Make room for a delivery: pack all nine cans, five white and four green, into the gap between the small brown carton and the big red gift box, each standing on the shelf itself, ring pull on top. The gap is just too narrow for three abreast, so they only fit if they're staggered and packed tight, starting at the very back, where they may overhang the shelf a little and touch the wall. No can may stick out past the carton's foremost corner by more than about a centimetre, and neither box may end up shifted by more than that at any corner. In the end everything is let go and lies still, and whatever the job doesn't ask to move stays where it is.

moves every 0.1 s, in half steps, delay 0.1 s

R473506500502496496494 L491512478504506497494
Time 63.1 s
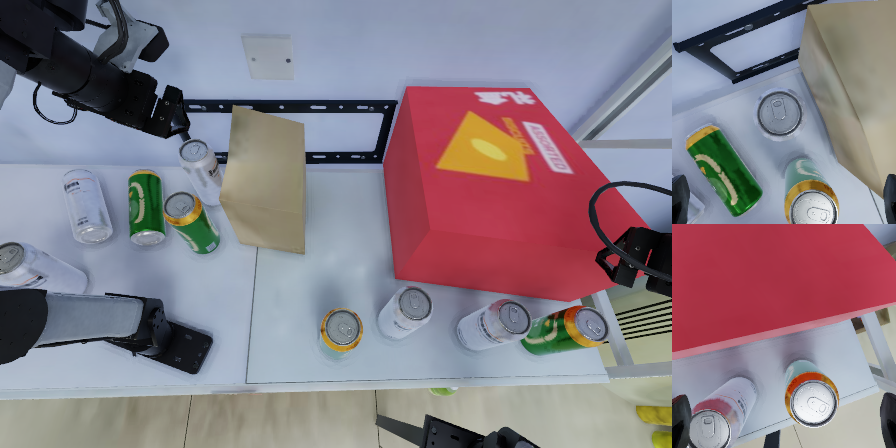C563 R601599287513589543595501469098 L433599343514589543594501467098

R445512501505492491494 L483524453508512493494
R422516494508488488500 L480532434512518490500
R418510485514490487500 L486524430520522488500
R430506482518496487500 L497522440522526487500
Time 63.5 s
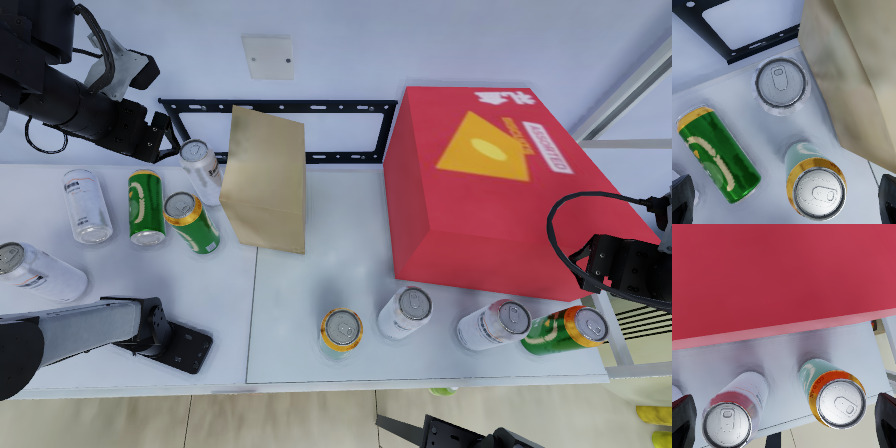C563 R590602287511589545597499477093 L429605335517589542594498466093

R435512482519496489500 L503532445522528487500
R437518486518496491500 L507538447524528488500
R439518487519494494500 L511540447524526488500
R439518487520494497500 L518538446523524489500
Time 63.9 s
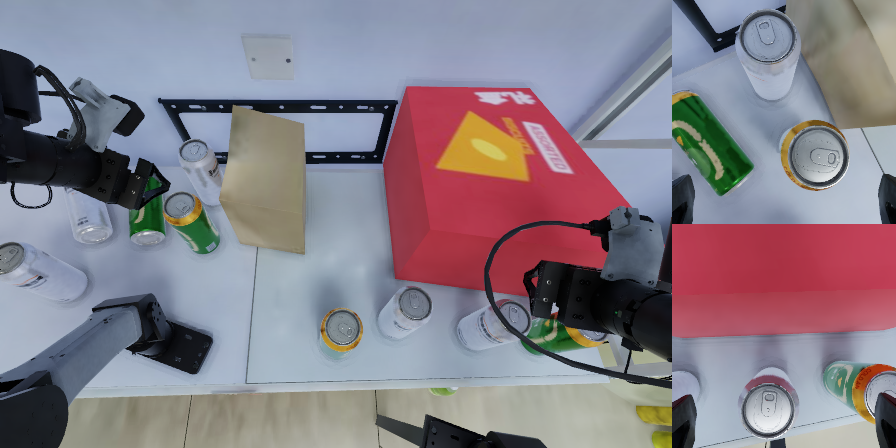C563 R576606283510585552599496487093 L426613324524585547592496460093

R440520485521492499500 L525536447523524489500
R445518485519494498500 L526536453519522489500
R445520485520492501500 L524528470517518493500
R442522486519492503500 L526522484516518495500
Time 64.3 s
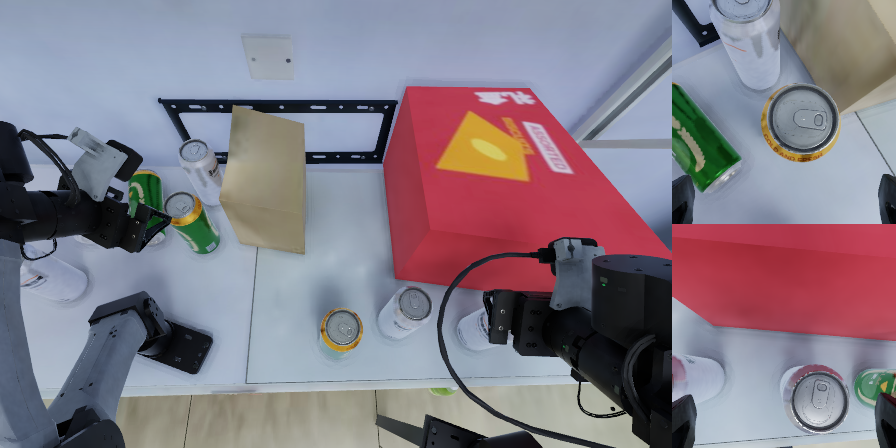C563 R563611279503581559600496500093 L426621315529579554590497456093

R450522488518494505500 L523516494515514497500
R448522487520494506500 L518504500515512497500
R447524489521492506500 L512494506513508497500
R448526492519492507500 L510490507509506496500
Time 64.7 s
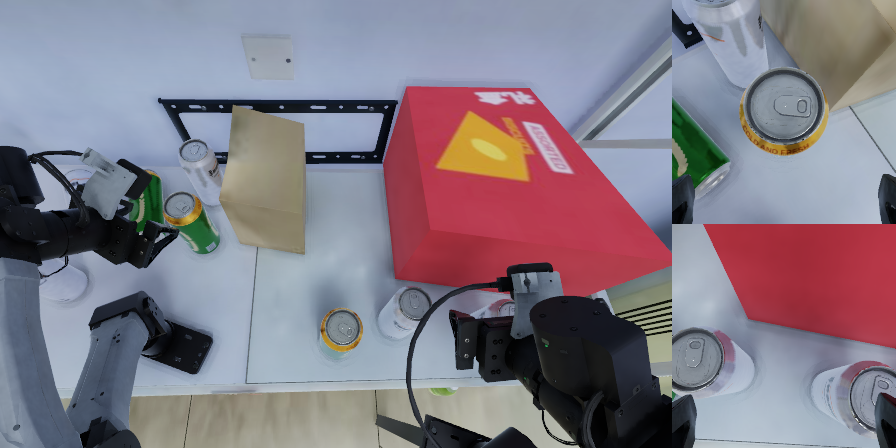C563 R552616275494577564599498512093 L428625313532577555588498452093

R456518493519496507500 L509492505508506497500
R465506498519500507500 L510492503506506496500
R470502498517500506500 L510492503506506496500
R479500501514502507500 L510492503506504496500
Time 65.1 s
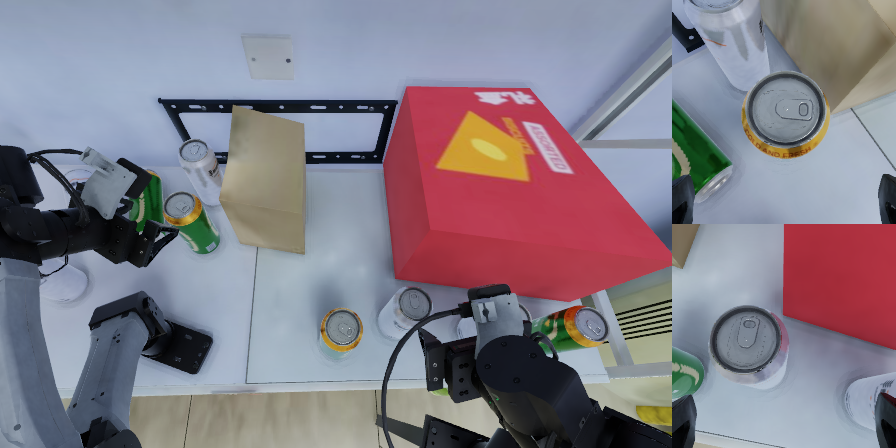C563 R543621272485573567597499523093 L428625313532577556587499451093

R486500502512504506500 L510492503506504496500
R492500503511504505500 L510492503507504495500
R493502505510504503500 L508492502505504496500
R495502506510504503500 L510494503505504496500
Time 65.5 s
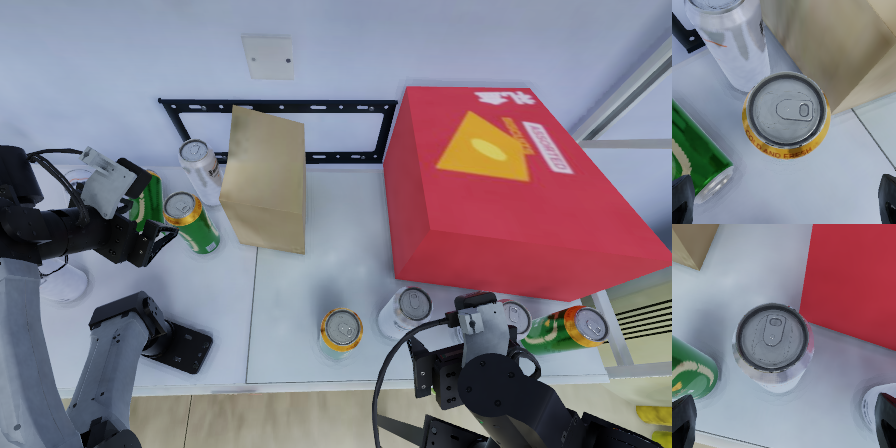C563 R539623270482571568597500525093 L428625313532577556587500451093

R493504505510502503500 L511494501505504496500
R491504504510502503500 L511494501505504496500
R493502505508502502500 L508494502505504496500
R498496508508504502500 L508494502505504496500
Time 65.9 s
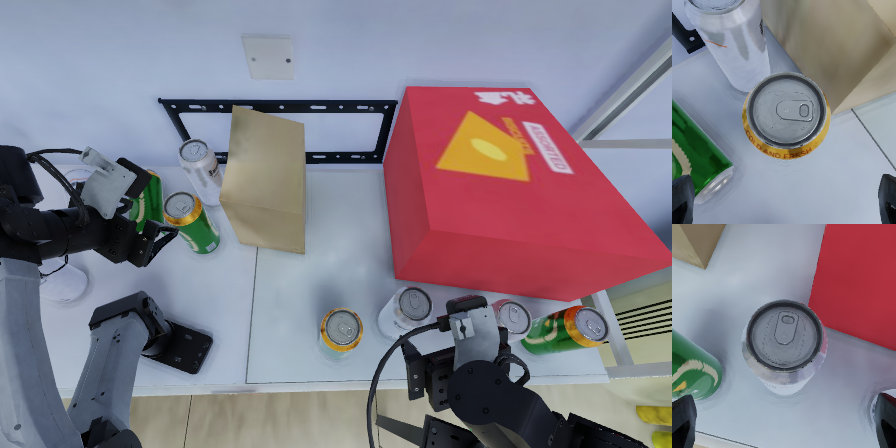C563 R537624270480570569596500528093 L428625313532577556587500451093

R503494508508506502500 L508494502505504496500
R505496507506506501500 L511494501505504496500
R506496505504506500500 L511494501505504496500
R506496505504506500500 L511494501505504496500
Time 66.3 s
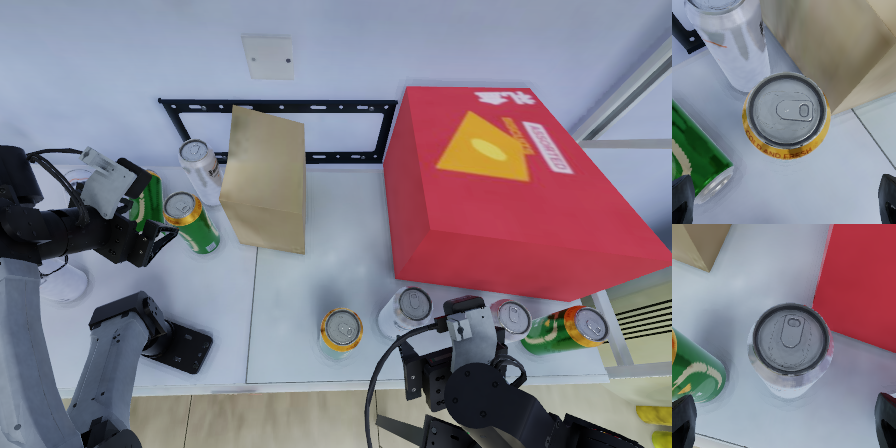C563 R536624270479569570596501528093 L428624313532577556587500451093

R506496505504506500500 L508494502505504496500
R506496505504506500500 L508494502505504496500
R506496505504506500500 L508494502505504496500
R506496505504506500500 L508494502505504496500
R506496505504506500500 L508494502505504496500
R506496505505504498500 L506496501
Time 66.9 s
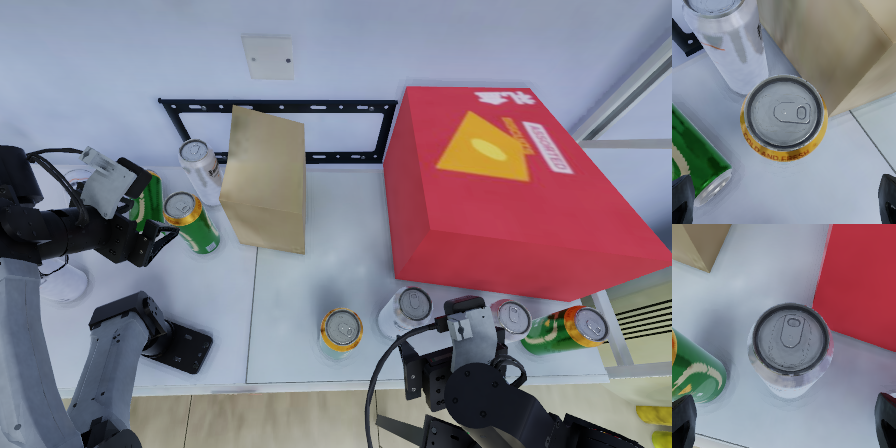C563 R536624270479569570596501527093 L428624313533576556587499450093

R506496505505504498500 L506496501
R506498505504504500500 L506496501
R504498505 L507496499
R504498505 L507496499
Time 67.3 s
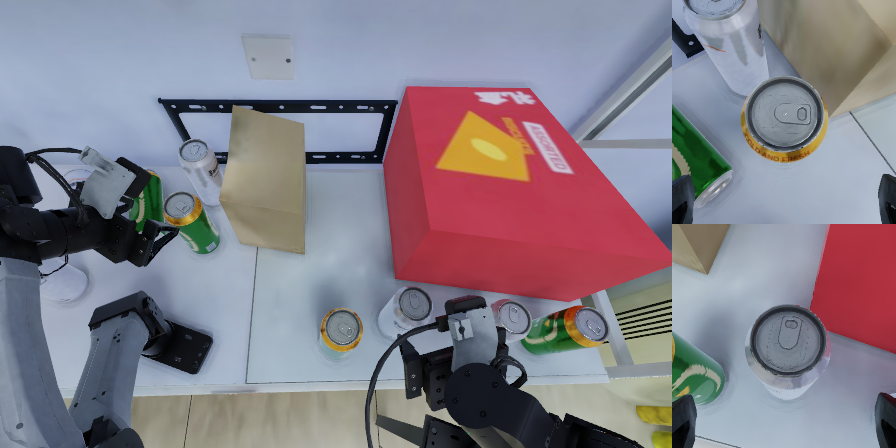C563 R536624271480568570596501527093 L428624314533576557587499450093

R504498505 L507496499
R505498503 L507498499
R505498503 L507496499
R505498503 L507498499
R505498503 L507496499
R505498503 L507496499
R504498502 L507496499
L507496499
L507496499
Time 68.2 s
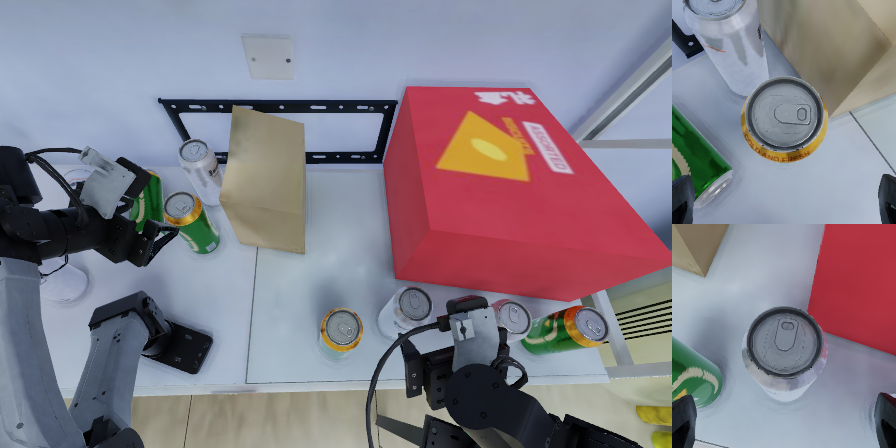C563 R537624271481568571597500526093 L428624314533576557587499450093

L507498499
L504498500
hold
hold
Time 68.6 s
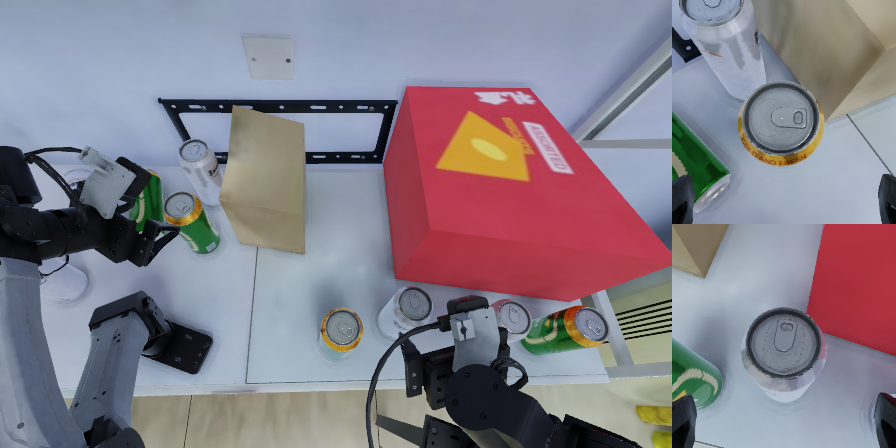C563 R537624271481567571597500525093 L429624314534575557586499449093

hold
L503524513497496501500
L505546525496494503500
L510568539496492503500
L503570551500486504500
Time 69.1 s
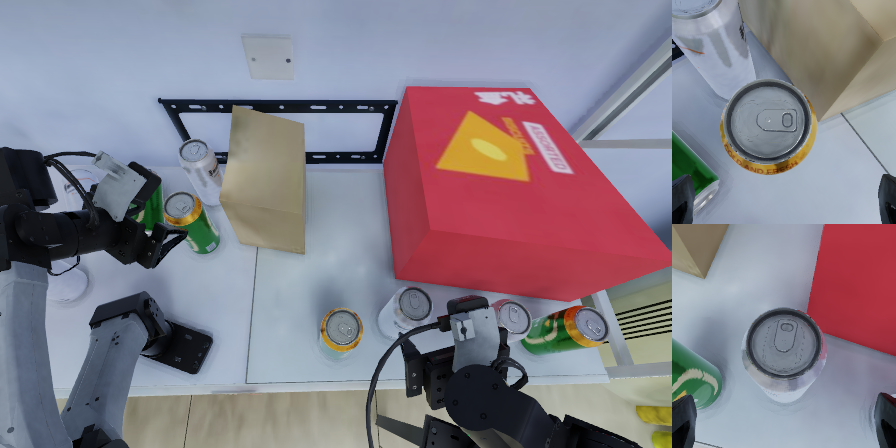C563 R537624271481567571597500525093 L432629314537576554584496446093

L491542549506482505500
L486534549505482507500
L488536550504482506500
L493538541500486504500
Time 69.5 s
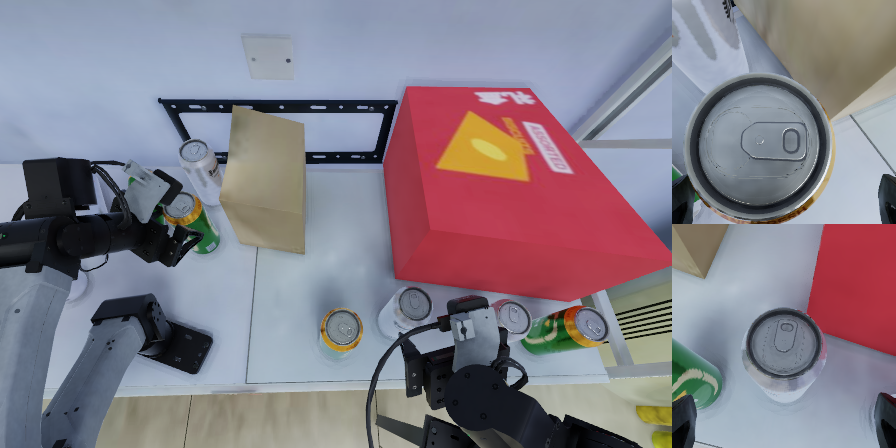C563 R537624271481567571597500525093 L434639319536577553585496448093

L493532532500488504500
L487504529509488505500
L487490525513490505500
L490488520511492505491
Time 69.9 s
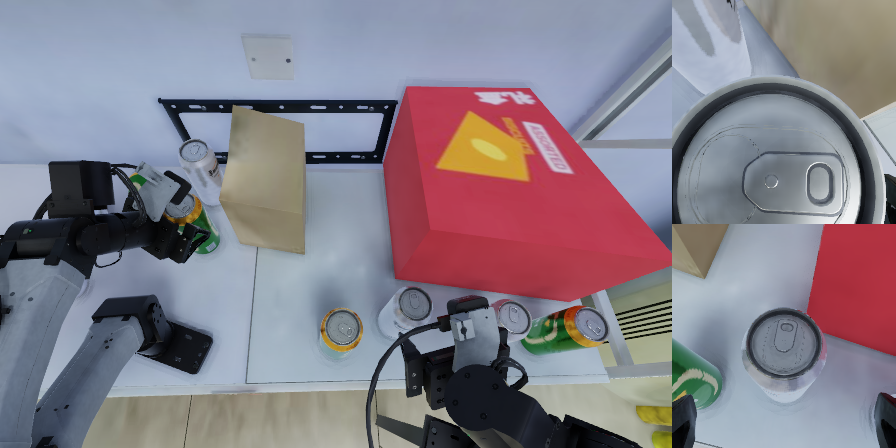C563 R537624271481567571597500525093 L434644321535578552586495450093

L491492513509492505491
L490496511504492505495
L490498511504492505500
L490498511502494505500
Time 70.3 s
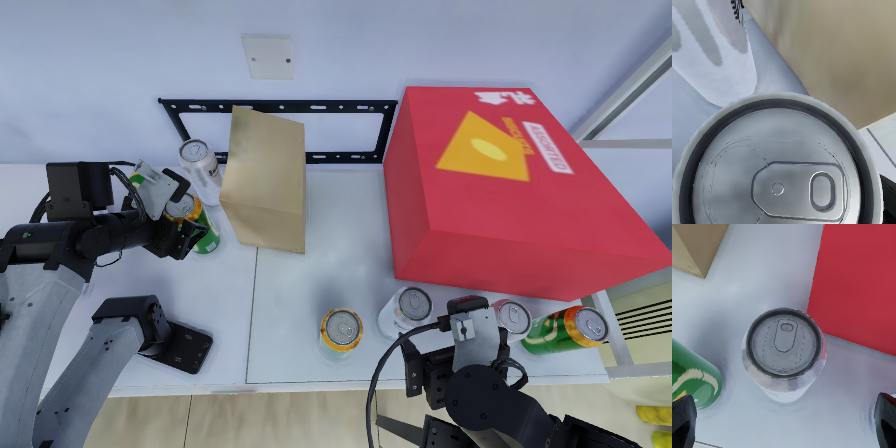C563 R537624271481567571597500525093 L434643322535576555587497450085

L491498509503494504500
L492498507503496504460
L494496508504498502460
L497486519508498502460
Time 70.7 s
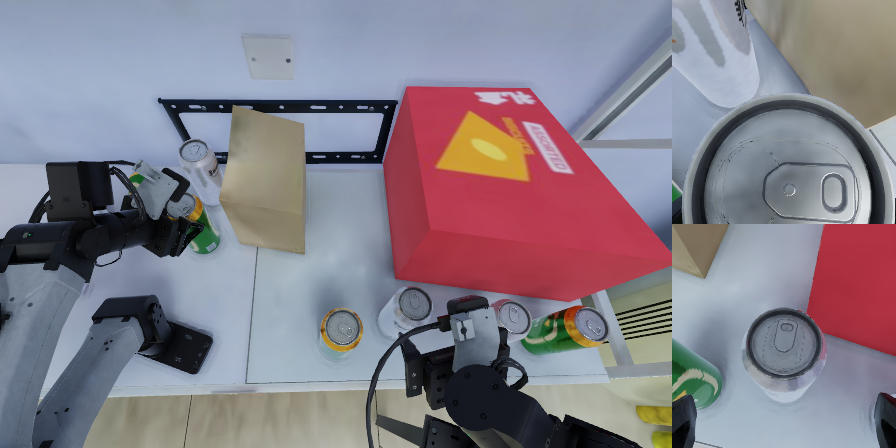C563 R537624271481567571597500525093 L434643323534576556587497450067

L500476531513498500460
L502438532517502502460
L499400533521504504490
L499368524518502505490
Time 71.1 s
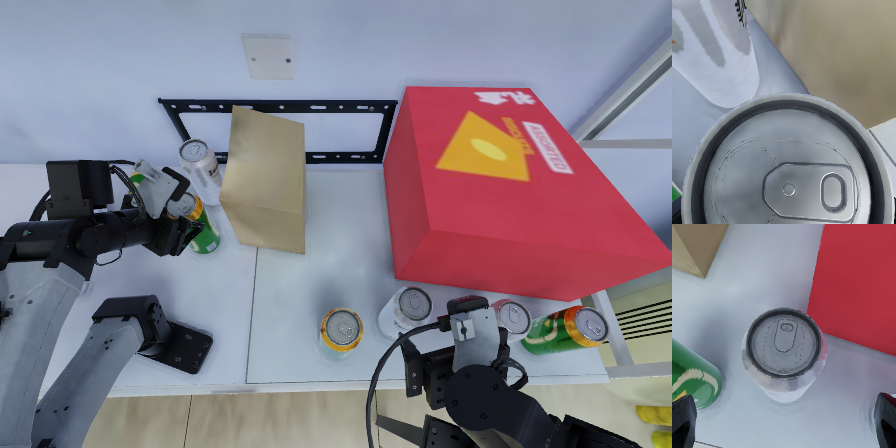C563 R537624271481567571597500525093 L434642323534577554587496450067

L498344521520502506490
L499372524522500505490
L501412525521498502490
L499454520517498502490
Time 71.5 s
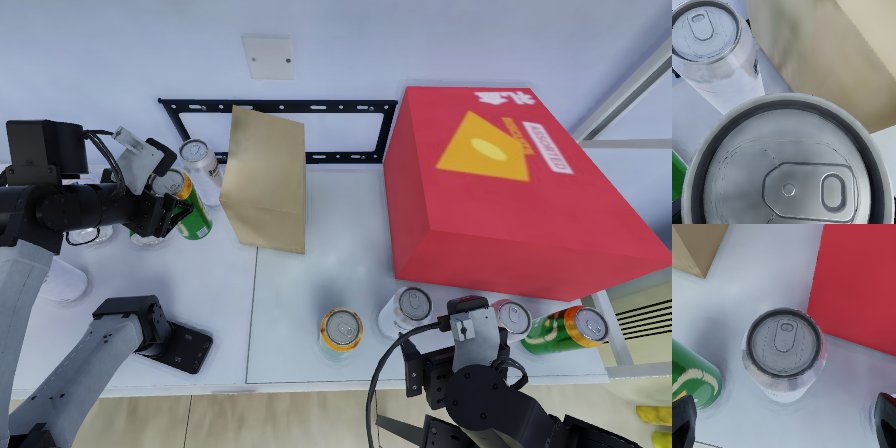C563 R537624271481567571597500525093 L434626324534576555586498450067

L497462519515498501490
L496458525520496501490
L499456529521498502490
L498454530521498502490
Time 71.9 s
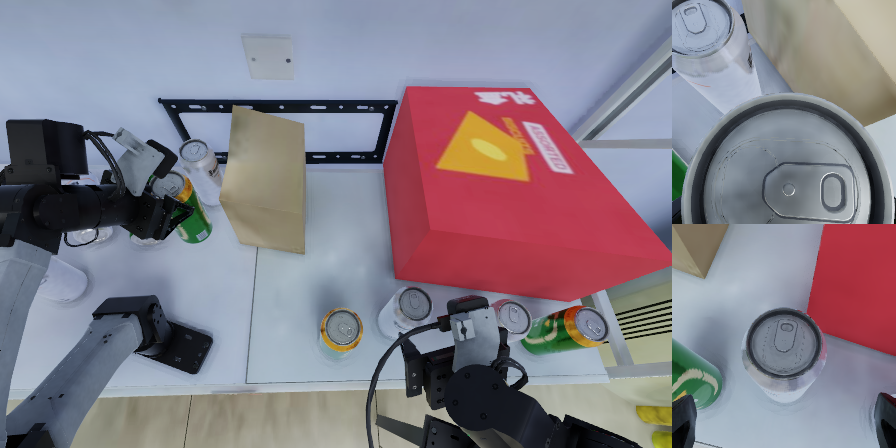C563 R537624271481567571597500525093 L434627323534578553586497449067

L497454532521498502490
L498454530522498500490
L498452530524498501490
L500428527520498501490
L502404526517498502490
L503358533521496502490
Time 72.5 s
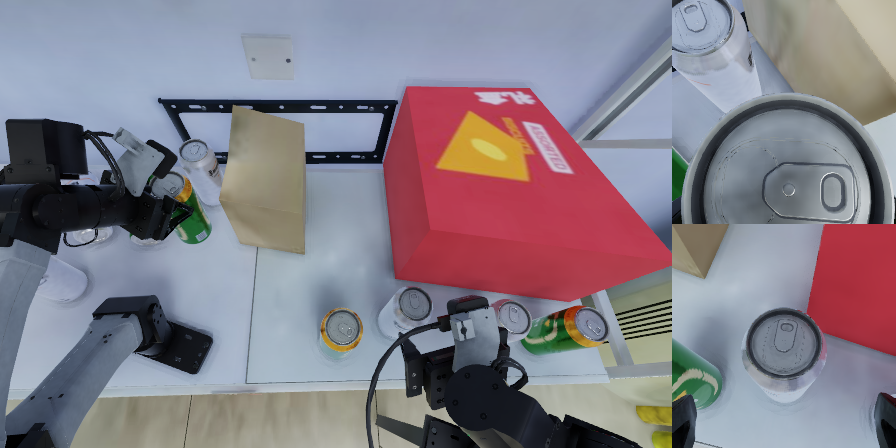C563 R537624271481567571597500525093 L434626322534578552586497449067

L506328541528494503490
L502362535528494503490
L507366535526492502490
L510364534523490503490
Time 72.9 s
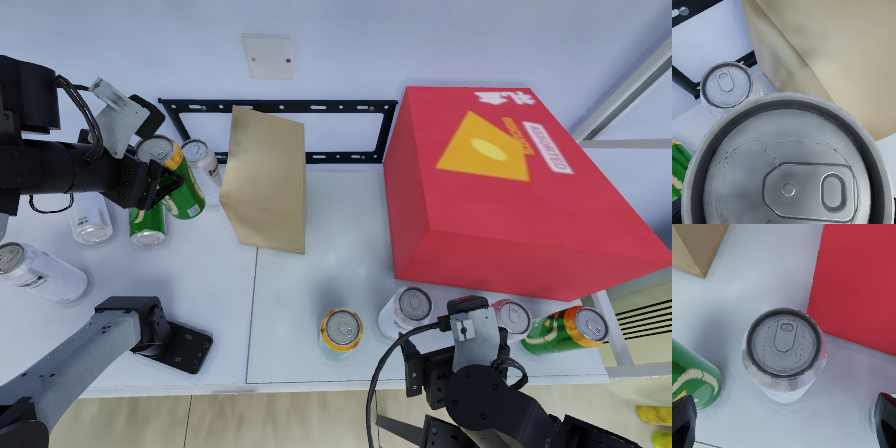C563 R537624271481567571597500525093 L436608326533577555586500449067

L530346547522492500490
L544338563528490498490
L557374560523490494490
L559400552521486490490
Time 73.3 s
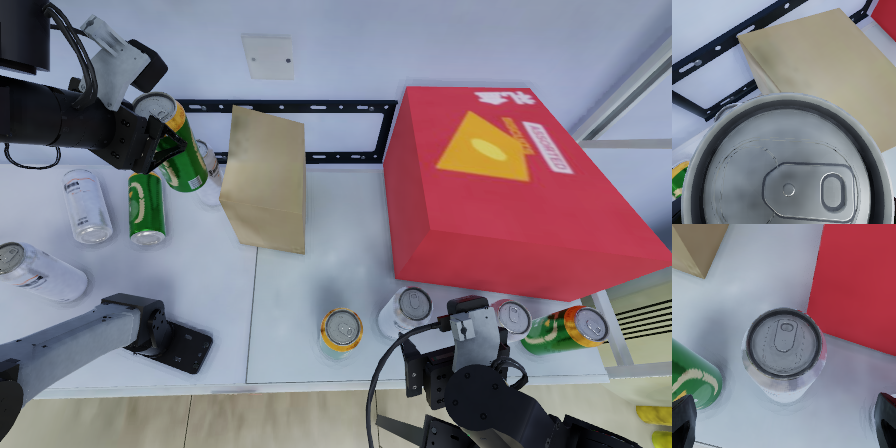C563 R537624271481567571597500525093 L443591331533576555584503446067

L559416548519484489490
L536426543521484490490
L543424549525484486490
L552422551529484483490
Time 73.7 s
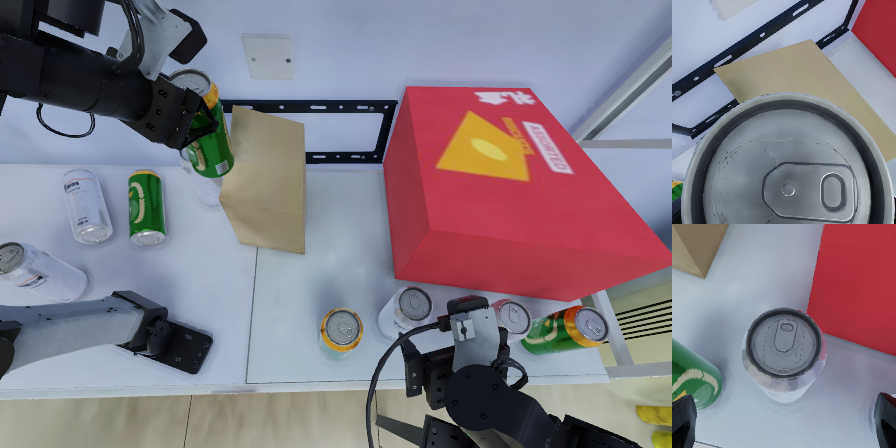C563 R537624271481567571597500525093 L453587334534578552583500444067

L570414556532486481490
L567414554531488478490
L567414559534486477490
L572412561535484475490
